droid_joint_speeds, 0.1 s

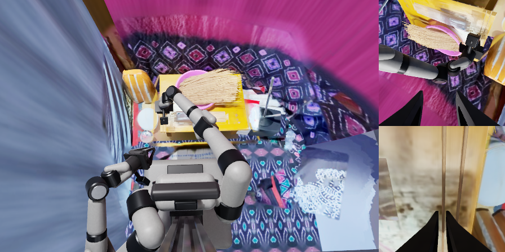R joints -46 -20 -44 -30 -81 -51 -60, 466 120 13, 0 -1 -100, -4 100 -1, 8. L joints -150 148 -128 -146 -57 -68 -28, 171 148 332, 64 -45 -62, 12 86 -50, 35. Camera -5 -4 1196, 31 -1 -95, -1 -100 1

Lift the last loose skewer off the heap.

[-0.05, 0.01, -0.16, 0.01, 0.19, 0.07, 0.01, 0.80, 0.00, 0.00, 0.00, 0.00, 0.00, 0.00, 0.00, 0.60]
